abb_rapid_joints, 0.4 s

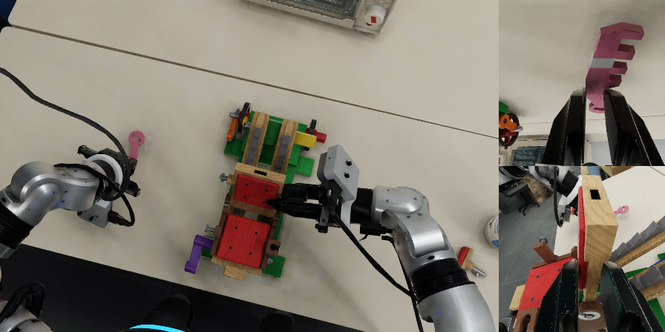R joints -85 -70 84 8 96 9 64, 278 -47 159, -7 97 -23, 91 -3 -42, 14. L joints -50 78 -35 -8 69 -59 -33, 307 205 41, 49 -6 -87, 19 98 3, 13. Camera 143 -40 808, 25 6 -97, 23 -97 0
T_ROB_R: MoveAbsJ [-84.5,-70.1,83.9,8.3,96.3,9.2,63.6], vmax, fine, tool0;
T_ROB_R: g_MoveTo 13.9;
T_ROB_L: MoveAbsJ [-49.9,78.4,-34.9,-8.5,69.3,-58.7,-33.2], vmax, fine, tool0;
T_ROB_L: g_MoveTo 12.8;

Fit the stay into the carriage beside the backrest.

T_ROB_R: g_MoveTo 0.0;
T_ROB_L: MoveAbsJ [-49.9,78.7,-34.4,-9.1,67.7,-59.0,-33.8], vmax, fine, tool0;
T_ROB_L: g_MoveTo 0.0;
